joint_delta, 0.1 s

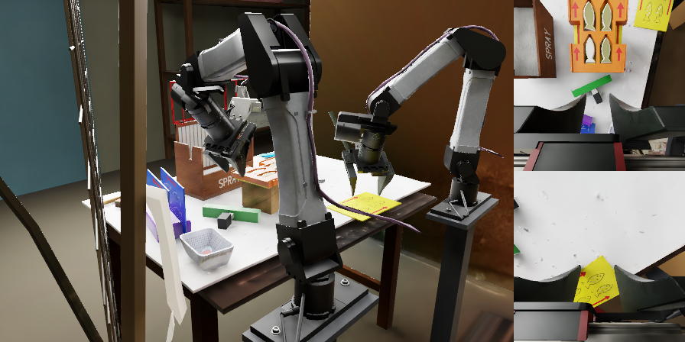R joints 35 86 43 -41 26 75, 221 -207 17, 33 -30 -90, -67 -75 1, 70. L joints -11 104 86 -59 41 71, 350 158 136, 5 -67 -74, -100 -7 0, 47. Camera -345 777 427, 68 -67 -31, -71 -71 -1

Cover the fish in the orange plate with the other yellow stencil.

R524507515494485523501 L500500500500500500499
